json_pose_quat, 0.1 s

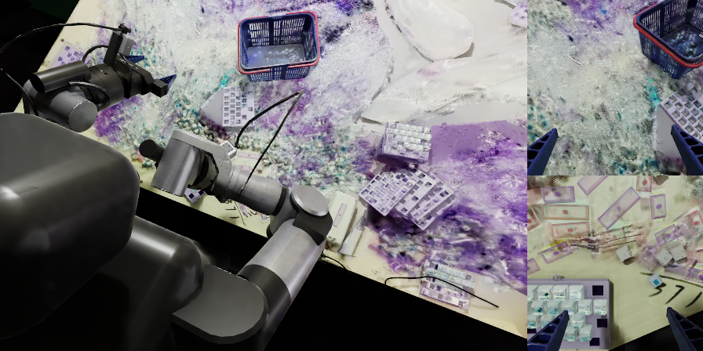R 231 -21 83, 16 -6 -99, -41 -91 -1, 88. L 438 212 220, 81 -14 -57, -16 -99 2, 103. Camera 125 -218 925, 20 9 -98, 38 -93 0
{"right": {"position": [0.231, -0.021, 0.083], "rotation": [0.015, 0.974, -0.209, 0.083], "gripper": 0.088}, "left": {"position": [0.438, 0.212, 0.220], "rotation": [0.045, 0.884, -0.069, 0.461], "gripper": 0.103}}

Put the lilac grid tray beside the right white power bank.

{"right": {"position": [0.227, 0.007, 0.078], "rotation": [0.019, 0.971, -0.222, 0.084], "gripper": 0.092}}
